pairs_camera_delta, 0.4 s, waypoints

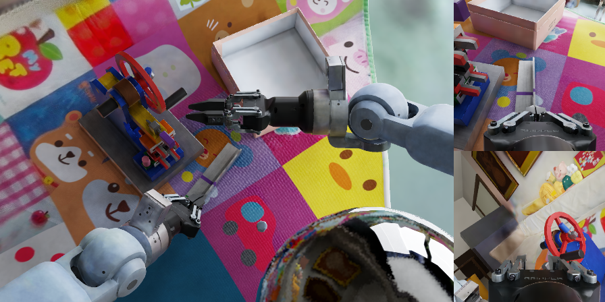R -53 -64 1006, -100 -1 4, 3 -49 87, 35. L -44 87 1157, 42 -25 87, 81 54 -23, 3. Camera 1113, 0 -39 -92

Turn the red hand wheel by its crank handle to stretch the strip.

R: position x=+5 y=-33 z=+12 rotation rx=+21.7 ry=+0.1 rz=-13.7 grip=+1 | L: position x=+0 y=+0 z=+0 rotation rx=+0.0 ry=+0.0 rz=+0.2 grip=-3
